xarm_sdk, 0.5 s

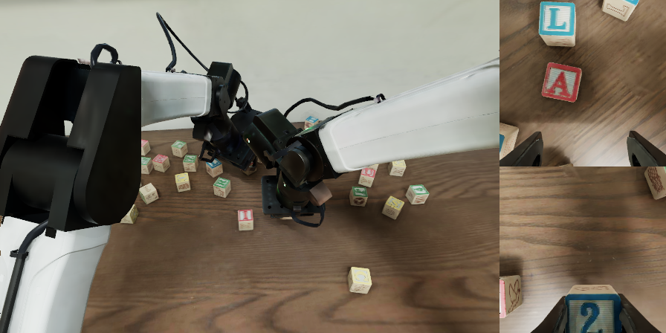R 379 -55 61, 46 -4 -89, -6 -100 1, 30. L 513 22 68, 35 -32 -88, -65 -76 2, 55. Camera -1 43 491, 76 -5 -65, -8 -100 -1
right.set_servo_cartesian([378.8, -55.4, 60.5, 179.1, -27.7, -3.1])
right.set_gripper_position(271)
left.set_servo_cartesian([513.3, 21.9, 67.7, 178.9, -28.5, -40.4])
left.set_gripper_position(503)

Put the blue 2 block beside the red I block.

right.set_servo_cartesian([388.7, -37.7, 69.7, 179.6, -28.9, -0.1])
right.set_gripper_position(133)
left.set_servo_cartesian([536.8, 19.4, 74.2, 179.5, -30.2, -49.9])
left.set_gripper_position(505)
